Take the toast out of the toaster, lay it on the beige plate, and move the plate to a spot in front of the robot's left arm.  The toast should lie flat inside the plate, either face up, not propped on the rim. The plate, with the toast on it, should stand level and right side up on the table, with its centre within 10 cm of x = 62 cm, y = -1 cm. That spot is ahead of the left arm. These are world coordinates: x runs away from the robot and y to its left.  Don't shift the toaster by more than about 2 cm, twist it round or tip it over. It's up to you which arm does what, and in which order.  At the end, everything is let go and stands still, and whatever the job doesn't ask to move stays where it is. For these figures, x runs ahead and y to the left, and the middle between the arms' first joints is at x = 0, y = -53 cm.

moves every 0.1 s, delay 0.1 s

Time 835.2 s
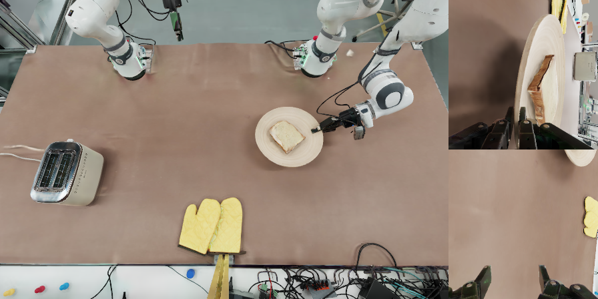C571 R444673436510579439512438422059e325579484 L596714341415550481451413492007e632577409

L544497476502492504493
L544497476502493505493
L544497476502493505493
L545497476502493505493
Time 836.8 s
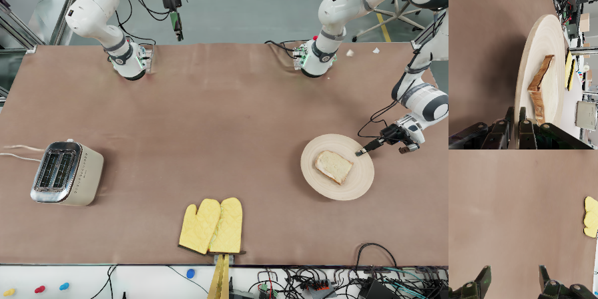C571 R444673436510579439512438422059e325579484 L642720314423550459455413479007e648591398

L513518494501498505493
L511515495500498505493
L509508495499498505493
L509505496499498505493
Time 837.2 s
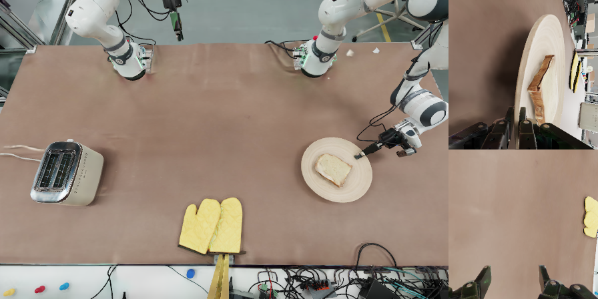C571 R444673436510579439512438422059e325579484 L644726313423551460455414477007e649595394

L509503496498497504493
L509503496498497504493
L509504497498497504493
L509505497498497504493
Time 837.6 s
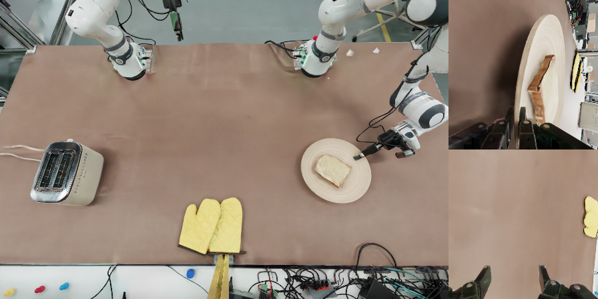C571 R444673436510579439512438422059e325579484 L644727313423550461456413477007e650597393

L509506496498497503493
L509508496498497503493
L509507496498497503493
L509506497498497503493
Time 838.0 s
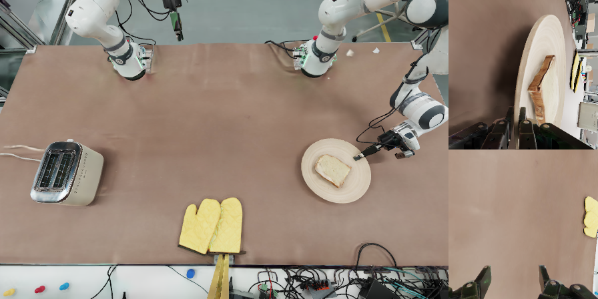C571 R444673436510579439512438422059e325579484 L645728313422549461456413477007e651598392

L508505497498497503493
L508504497498497502493
L508504497498497502493
L508503498498497502493
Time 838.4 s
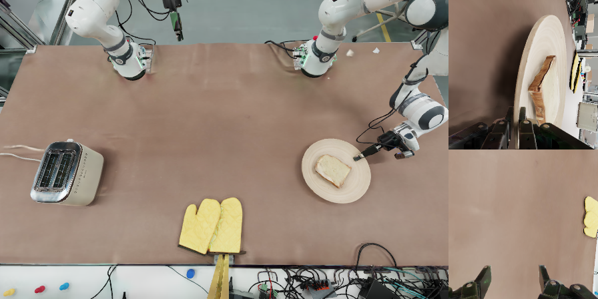C571 R444673436510579439512438422059e325579484 L645729312422548461457413477007e651599392

L508502498498497501493
L507502498498497501493
L507502497498497501493
L507501498498498501493
L507501498499498501493
L507501498
L507501498
L507501498
L507501498
L506501498
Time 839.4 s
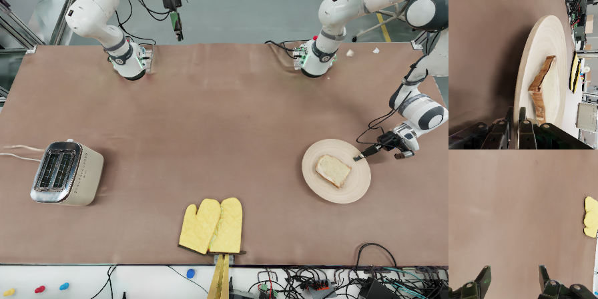C571 R444673436510579439512438422059e325579484 L646729312422548460458412477007e652600391

L505501499
L502500500
hold
hold
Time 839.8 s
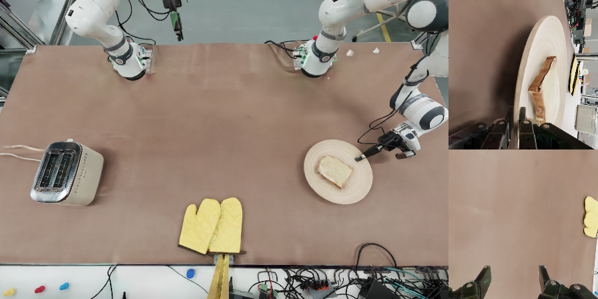C571 R444673436510579439512438422059e325579484 L647730312422547458459412477007e653600391

hold
hold
L499499500499500500529
L499499500499500500529
L499499500499500500529
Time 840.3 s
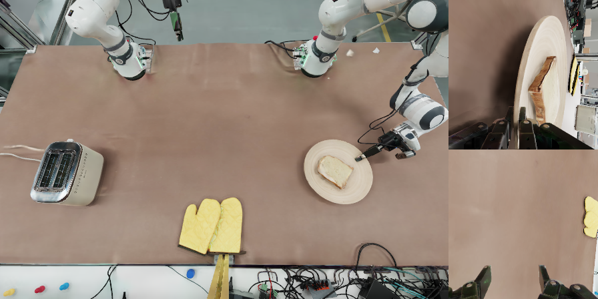C571 R444673436510579439512438422059e325579484 L647730312422547458459412477012e653601391

L499499502500500500518
L499499503500501500506
L500499504
L506496507
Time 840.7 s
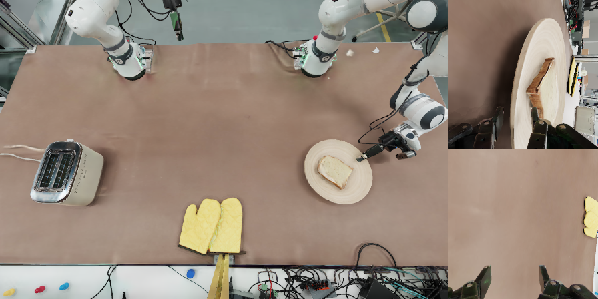C571 R444673436510579439512438422059e325579484 L648729311422546457459411478036e653601392

L512492510
L519487515
L525483520
L526477524502502498500
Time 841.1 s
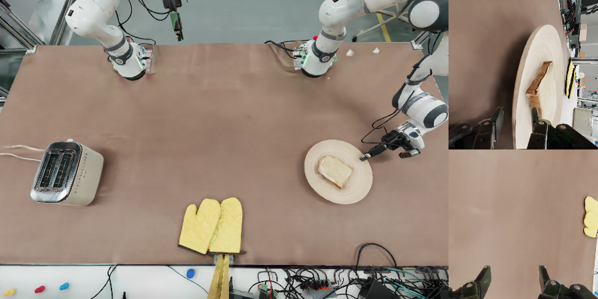C571 R444673436510579439512438422059e325579484 L653727312423545455461411478036e655600393

L524472525502503498500
L519464524503503498500
L514459523503503499500
L509459522504503499500
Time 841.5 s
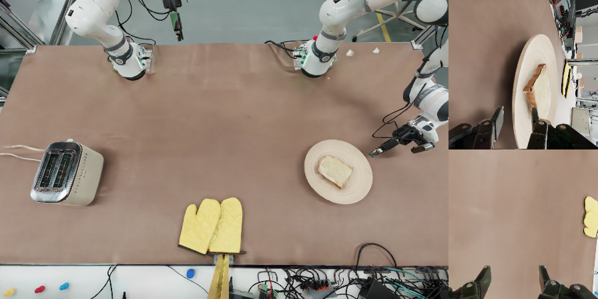C571 R444673436510579439512438422059e325579484 L661720315423544454460410480036e657597396

L505460522505503499500
L500469521506502499500
L497477520506502500500
L494488519506502500500
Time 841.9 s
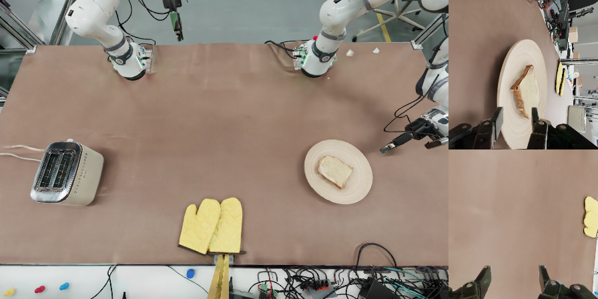C571 R444673436510579439512438422059e325579484 L665708316423544454459411482036e656592401

L493495518506502500500
L493499517506502500500
L494499517506502500500
L494498516506502499500
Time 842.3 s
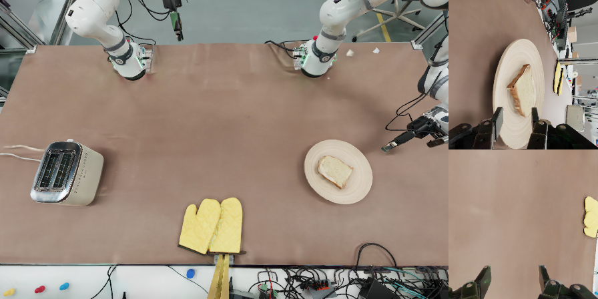C571 R444673436510579439512438422059e325579484 L665708317423544455460410481036e655590402

L494498516506502499500
L495498516506502499500
L495498515506501499500
L495498515506501499500
L495498515506501499500
L495498515506501499500
L495498515506502499500
L495498513504501499500
L496498508
L497500506
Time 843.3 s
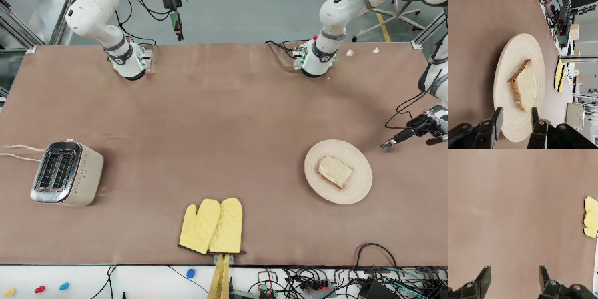C571 R444673436510579439512438422059e325579484 L664707320422545457460411479036e655589403

L497501505
L498501504
L499501503
L499501502
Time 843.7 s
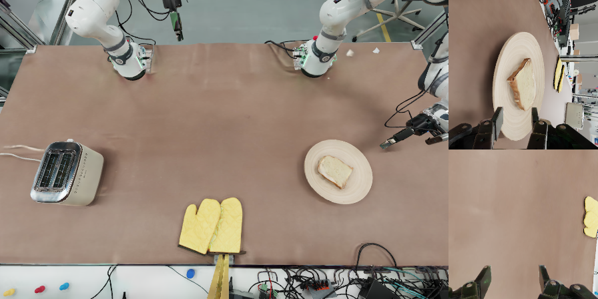C571 R444673436510579439512438422059e325579484 L664707320422545457460411479036e654589404

L499501502
L499501502
L499501502
L499501502
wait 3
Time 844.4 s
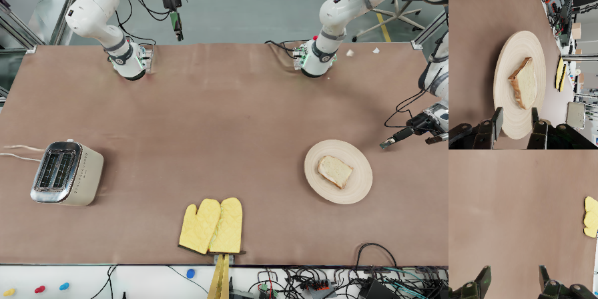C571 R444673436510579439512438422059e325579484 L663707321422547457459411478036e654588404

hold
hold
hold
hold
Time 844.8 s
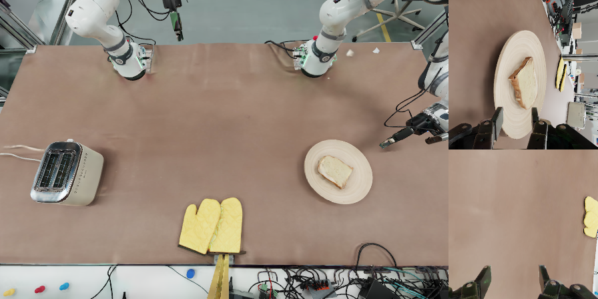C571 R444673436510579439512438422059e325579484 L663707321422547458459412478036e654588404

hold
hold
hold
hold
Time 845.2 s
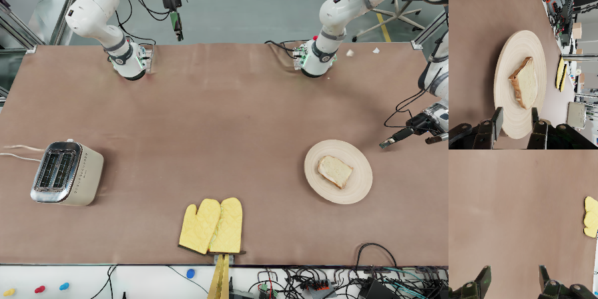C571 R444673436510579439512438422059e325579484 L663707321422547458459412478036e654588404

hold
hold
hold
hold
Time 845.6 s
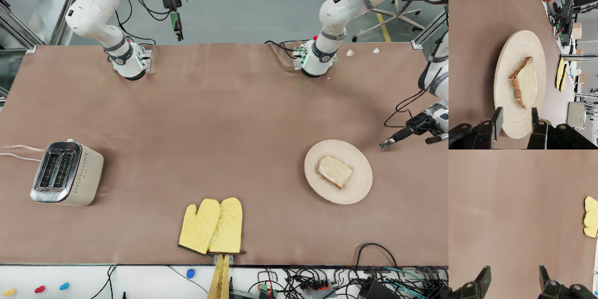C571 R444673436510579439512438422059e325579484 L663707321422547458459412478036e654588404

done
